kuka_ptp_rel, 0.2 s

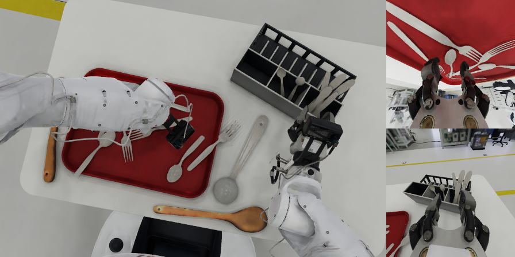R joints -70 -39 29 -104 -19 50 -28, 462 -252 174, 97 -8 -21, -9 -99 -4, 44. L joints 7 -73 36 -76 49 -36 -43, 395 156 35, 8 15 -99, -88 48 0, 46. Camera 227 -11 998, 16 4 -99, 22 -98 0

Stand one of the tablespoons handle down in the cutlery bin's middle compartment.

R: PTP_REL {A1 -4.19, A2 2.42, A3 3.06, A4 -1.13, A5 -0.24, A6 -2.05, A7 -1.12}
R: GRIP(44.8)
L: PTP_REL {A1 1.44, A2 -1.08, A3 0.26, A4 2.30, A5 0.98, A6 0.21, A7 1.18}
L: GRIP(45.1)
